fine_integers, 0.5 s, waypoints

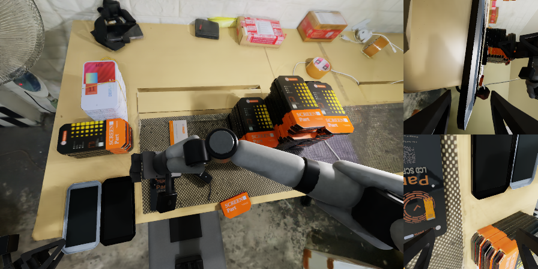R 343 120 89, -3 57 -82, -5 82 57, 83. L 184 353 8, 57 -80 -17, 11 -13 99, 42. Camera 264 40 583, 34 -17 -93, -12 -98 14
34259,11999,8910,829,-29882,-9275,8309,18434,35326,819,16782,5436,4438,4154

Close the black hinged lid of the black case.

27516,18343,6868,526,-28729,-12653,8508,18442,35302,838,16763,5428,4436,4204
